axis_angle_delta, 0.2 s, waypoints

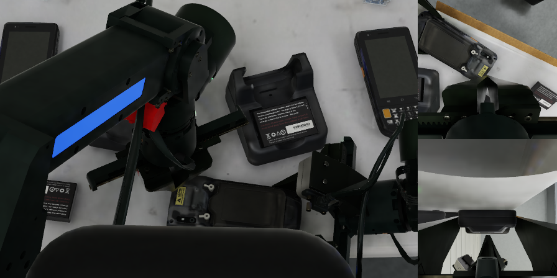R 375 -67 16, 12 89 -45, -99 13 -1, 68. L 387 54 66, -1 0 -100, -45 89 0, 0. Camera -9 4 849, 50 1 -87, 2 -100 0

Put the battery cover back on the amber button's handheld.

right position: 0.0 0.0 0.0; gripper: 2.7
left position: 0.2 0.0 0.2; rotation: -0.14 -0.99 -0.03 0.6
